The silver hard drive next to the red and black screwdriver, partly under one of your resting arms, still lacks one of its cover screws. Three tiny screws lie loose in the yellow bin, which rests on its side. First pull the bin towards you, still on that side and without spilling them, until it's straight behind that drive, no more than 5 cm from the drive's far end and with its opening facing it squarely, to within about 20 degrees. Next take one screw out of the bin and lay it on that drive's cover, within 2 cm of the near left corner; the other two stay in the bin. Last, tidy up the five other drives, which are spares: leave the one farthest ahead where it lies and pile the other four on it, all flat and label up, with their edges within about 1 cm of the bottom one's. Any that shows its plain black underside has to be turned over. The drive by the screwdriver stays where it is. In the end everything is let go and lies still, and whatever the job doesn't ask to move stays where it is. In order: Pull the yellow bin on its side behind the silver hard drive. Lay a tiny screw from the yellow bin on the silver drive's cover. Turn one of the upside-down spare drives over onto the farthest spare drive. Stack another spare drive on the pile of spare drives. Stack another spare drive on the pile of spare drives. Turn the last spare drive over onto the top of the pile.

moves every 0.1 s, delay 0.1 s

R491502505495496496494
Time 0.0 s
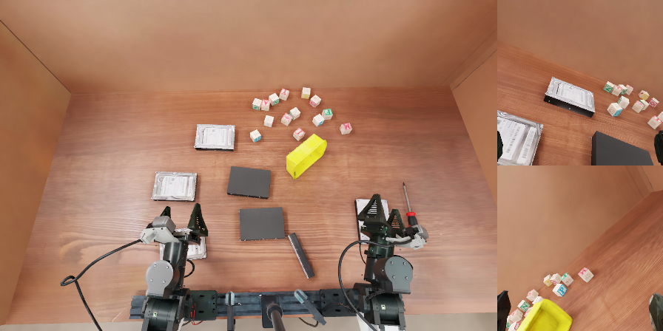C568 R593671297530502595575562475092 L458672295505506600593463498091

R483504509490492491494
R475509514486489487491
R473504515488489485493
R472499516490489485491
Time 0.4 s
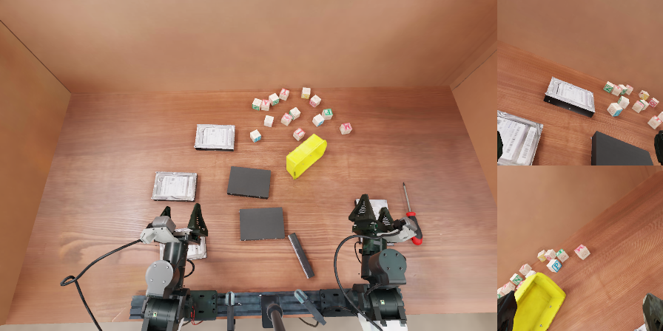C568 R586678300521514597581553474082 L458672295505506600593463498091

R474498517491489485494
R473498518492488485491
R470499519493486485493
R468499520493485485491
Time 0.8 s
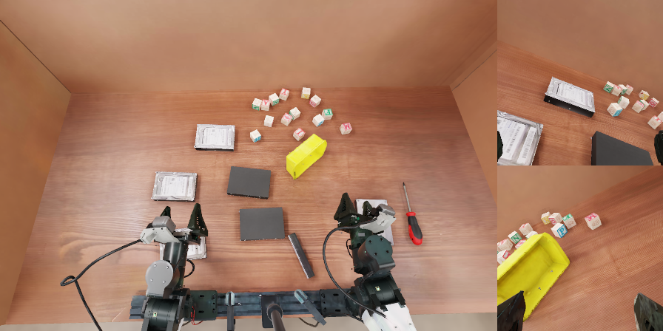C568 R576684304509527596591537481070 L458672295505506600593463498091

R468500521493484486493
R467500522494483487491
R466500523495482487493
R464501524496480488486
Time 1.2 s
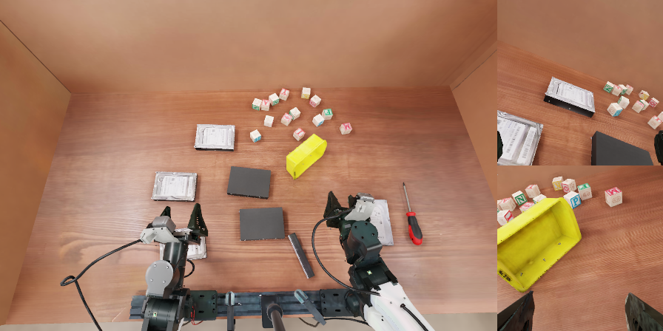C568 R568691309500539592597522491059 L458672295505506600593463498091

R463501524496479488489
R462502524497478488495
R461501525498478489500
R461502526498477490500
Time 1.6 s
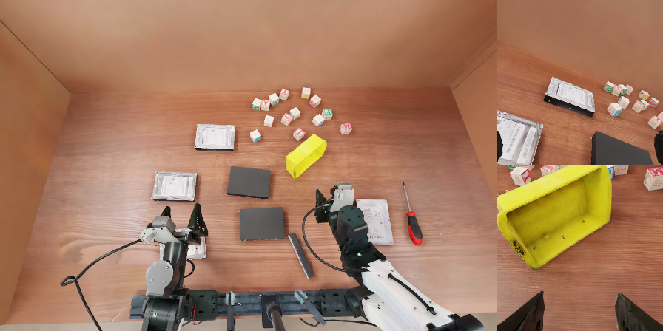C568 R558698314488550586599509508047 L458672295505506600593463498091

R463502525498478491500
R470497520501482494500
R473496518502484495500
R476497518502485496500
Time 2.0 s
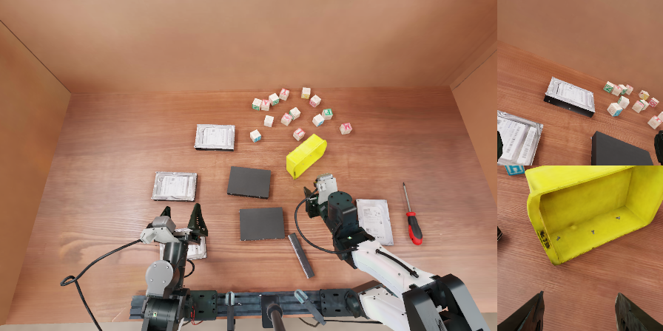C568 R551703318478558579597501526047 L458672295505506600593463498091

R477497519502486496500
R479495517502487497500
R483492515503490498500
R486493514503491498500
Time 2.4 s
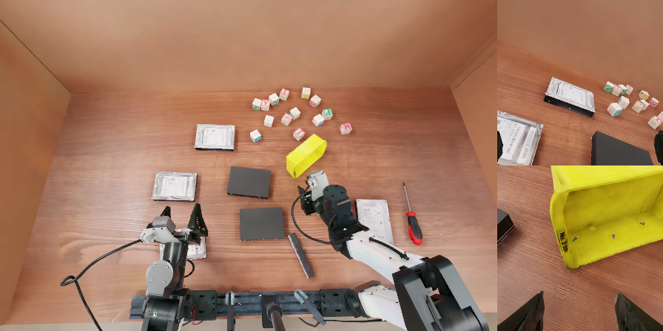C568 R546705321472561575593497536047 L458672295505506600593462498091

R488496513502491498500
R488497514501490497500
R488497514501489497500
R490496515501490498500
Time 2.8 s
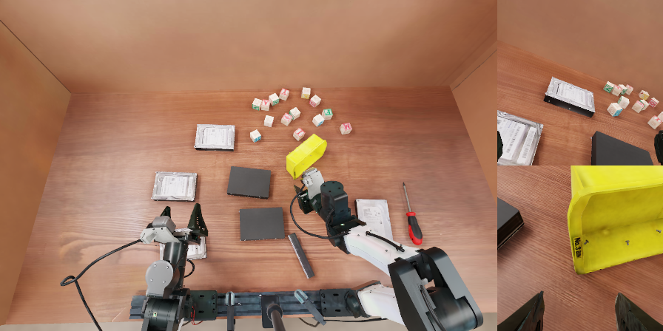C568 R543707322469563571590495544047 L458672295505506600593462498091

R492494513502493499500
R493493511503495500500
R494492510503496500500
R495492510503497501500
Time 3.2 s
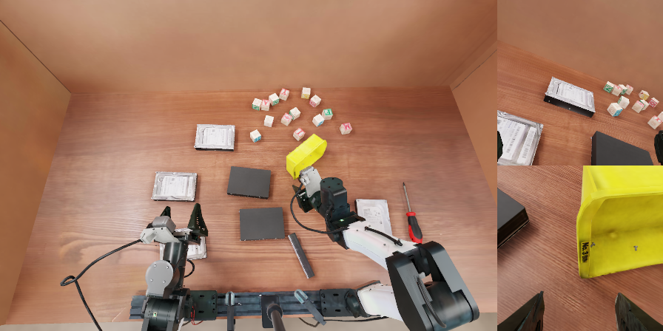C568 R542708323466564569587494549047 L458672295505506600593462498091

R495491511503498501500
R496492511503499501500
R496493509
R498495505
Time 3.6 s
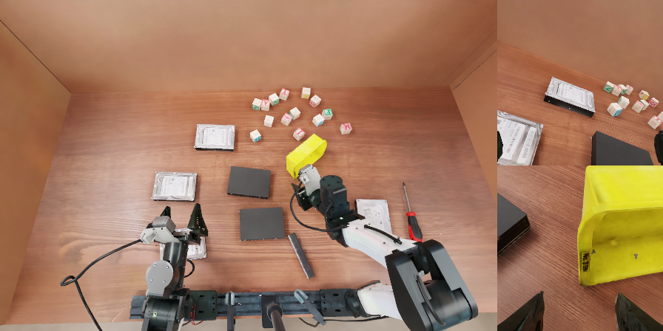C568 R541707324465563569586493550047 L458672295505506600593462498091

R499497503
R499497502
R500498501
hold
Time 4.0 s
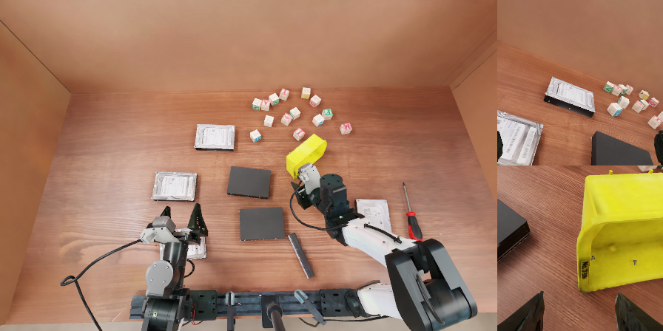C568 R541706325464562569586493550047 L458673295505506600593462498091

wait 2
R499500504499498500500
R498501508
R497502510499496500500
R497505508498495499500
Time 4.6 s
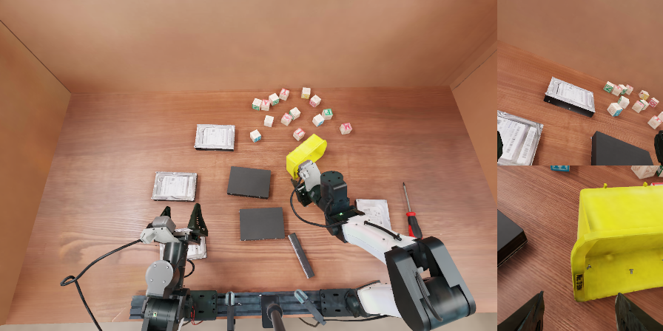C568 R541705328463561570586493551047 L458673295505506600593462498091

R493510510498496499500
R487514512499498500500
R487516510
R490514508
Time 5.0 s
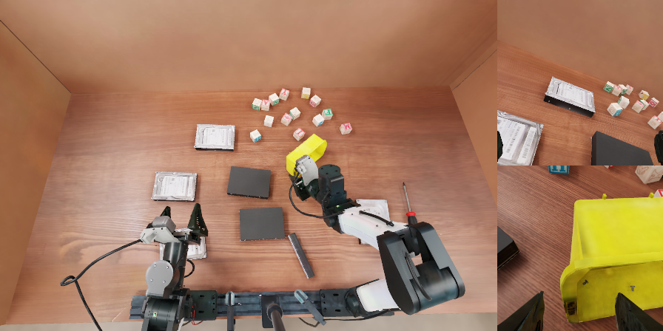C568 R539707333462562569584493553047 L458673295505506600593462498091

R493509504499500500495
R495505502499501500495
R496503499499501500490
R497502499499501500490
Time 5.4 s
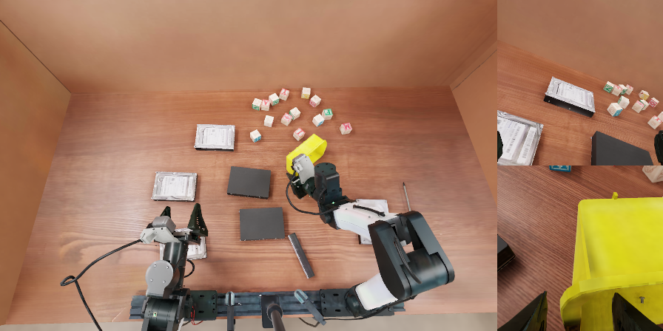C568 R538710334461562568584493554040 L458673295505506600593462498091

R498503499499501500490
R498503499499501500490
R498503499499501500490
R499501499499501500490
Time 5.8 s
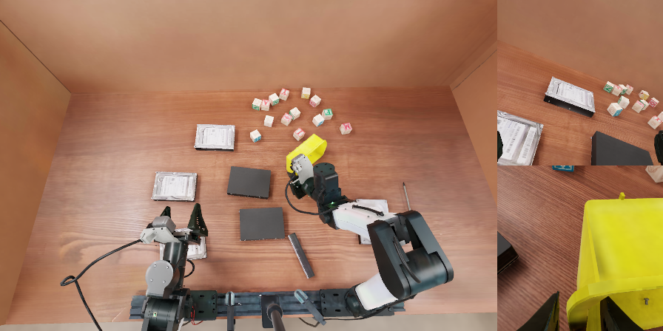C568 R537710334461562568584494555025 L458673295505506600593462498091

R500500500499501500490
R501500500500501500491
R501500500500500500493
R501501499499500499494
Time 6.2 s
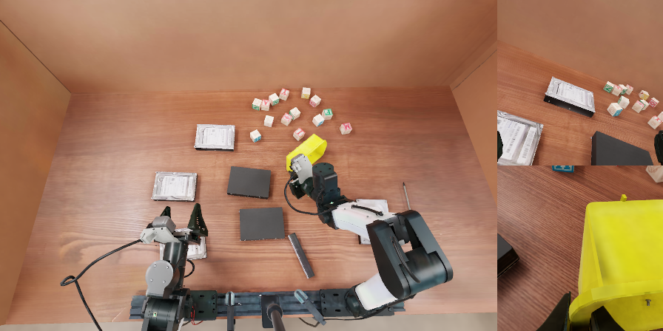C568 R537710334461562568584494554010 L458673295505506600593462498091

R500501499499500499495
R500501499500500500495
R501501499500500500495
R501500497500500500505
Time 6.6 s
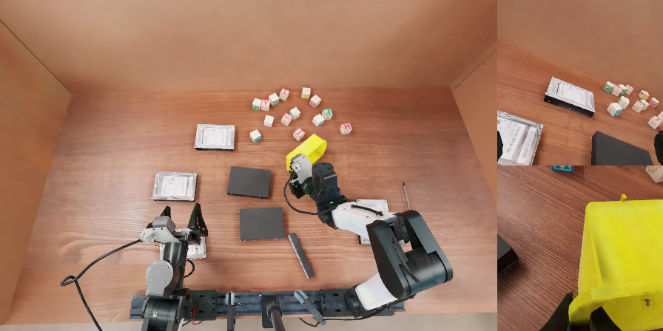C568 R536710335461562568584494554010 L458673295505506600593462498091

R502500496
R502500496
R502500496
R504486498502499500500
R507472500504499501500
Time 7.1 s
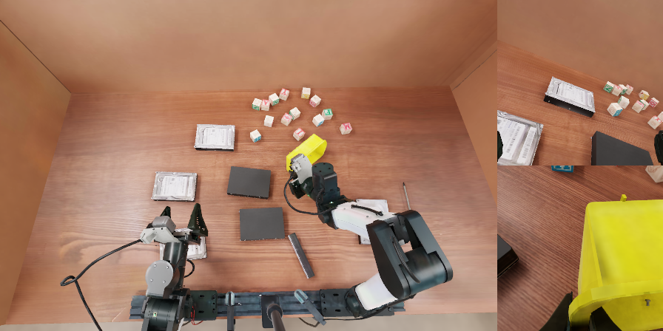C568 R536710334461562568584494554010 L458673295505506600593462498091

R514470497504499501500
R519470497504499501500
R525483491501504500500
R528495485498510499500
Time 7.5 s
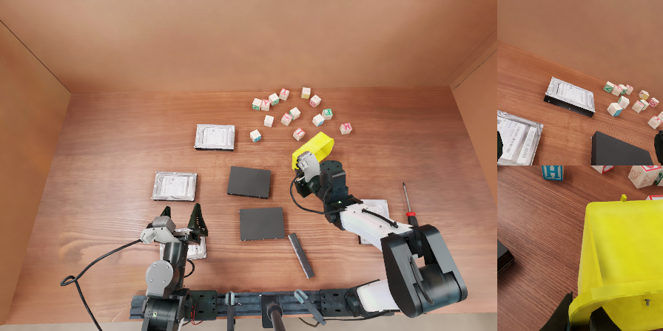C568 R541704334463562569586494551010 L458673295505506600593462498091

R531498485498513499500
R537496489498517499500
R541494493500519499500
R541494494501519499500
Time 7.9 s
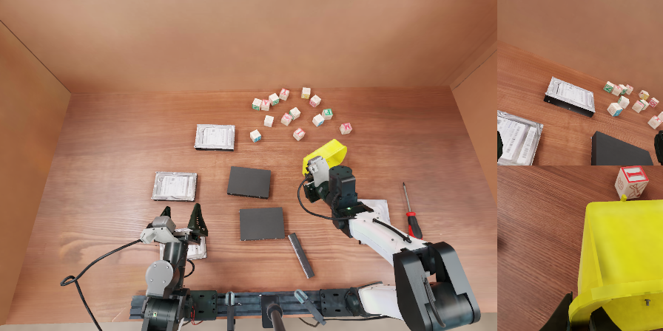C568 R550704329472566570591495542010 L458673295505506600593462498091

R541497493501519499500
R542498492501519499500
R542499491501519499500
R541499491502519499500
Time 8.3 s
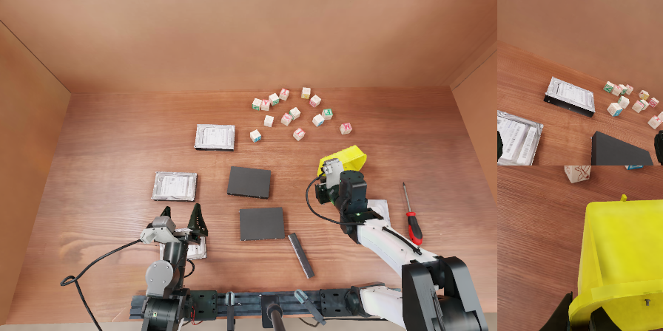C568 R562704327486566574597494524010 L458673295505506600593462498091

R541501491502519500500
R541501491503520500500
R539503492503519499500
R534504492502517499500
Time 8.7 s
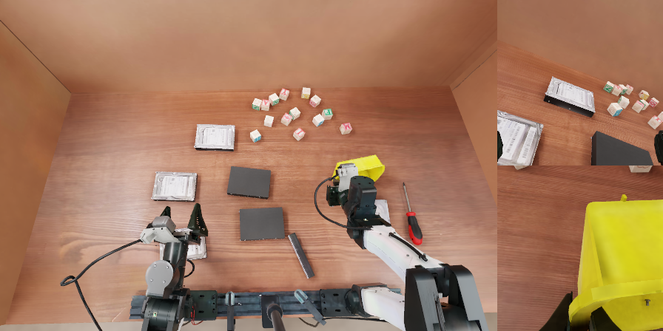C568 R573705325500566575600494506010 L458673295505506600593462498091

R530504492502514499500
R524507494501512499500
R520509495501511499500
R516511496500509499500
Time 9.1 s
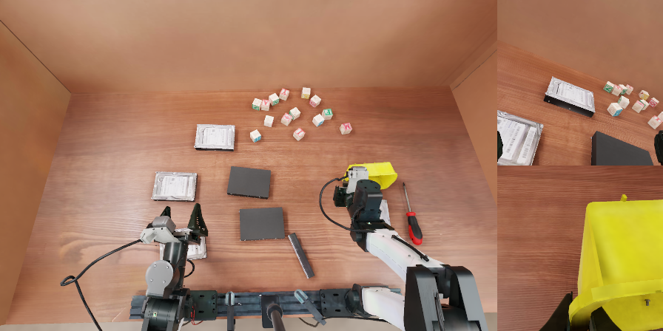C568 R581706324511564576599493492010 L458673295505506600593462498091

R515513494499509499500
R512509495499507499500
R510508497500505499500
R508507500501504499500
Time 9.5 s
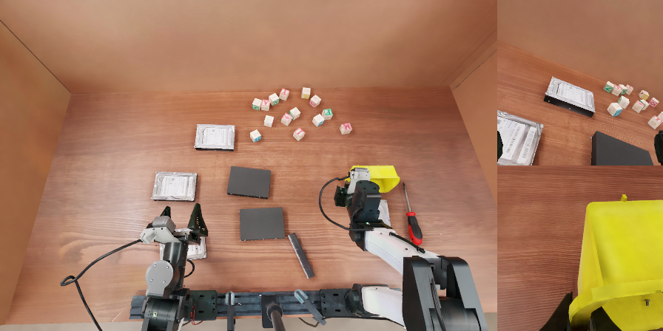C568 R583708324515563576599493487010 L458673295505506600593462498091

R507508499
R507508498
R506507500501502499500
R506506499
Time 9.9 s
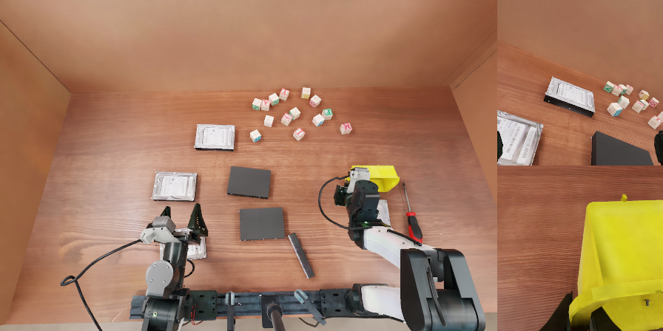C568 R584710326515563576599493486010 L458673295505506600593462498091

R506506497
R506505495
R506505495
R506505495
R506505495
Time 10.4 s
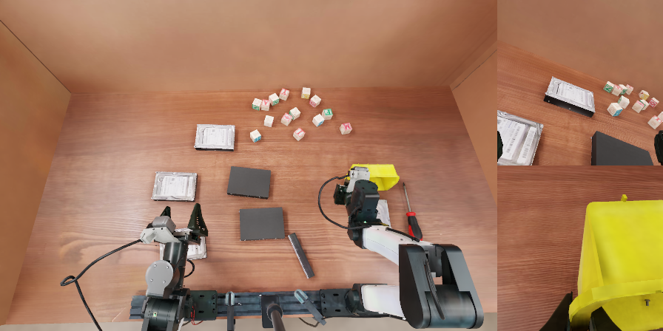C568 R584710326515561577599494485010 L458673295505506600593462498091

R504505495
R503504496
R503504496
R503504497
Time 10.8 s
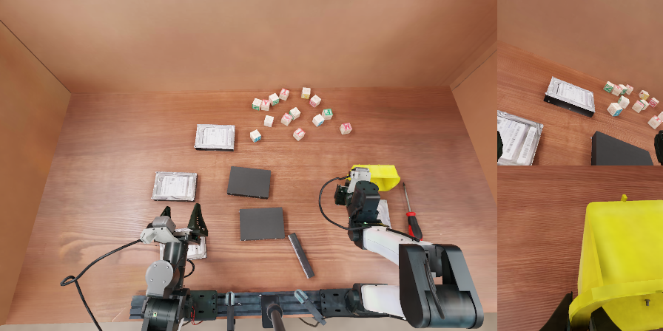C568 R585710326516561578599493485010 L458673295505506600593462498091

R502504497
R502503497
R502503497
R502503497
R502503498
R502503498
R502503498
R502503498
R499501499499500500523
R496499501500498500523
R493488503504497500513
R488473508509496501500
